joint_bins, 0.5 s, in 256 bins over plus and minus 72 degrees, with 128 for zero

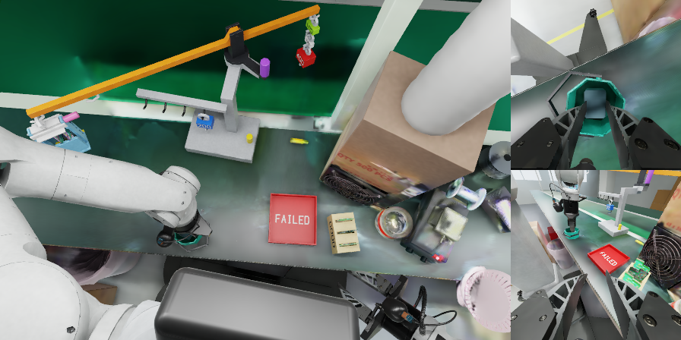R joints -167 -50 112 -118 13 -23 43, 121 -190 137, 41 76 -51, 88 -47 0, 36. L joints 21 -35 37 -118 53 -23 -52, 168 197 26, -13 3 -99, 29 96 -1, 33. Camera 107 6 907, 27 5 -96, 20 -98 0

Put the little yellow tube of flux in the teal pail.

128 128 128 128 128 128 128 112 128 128 128 128 128 128 128 149
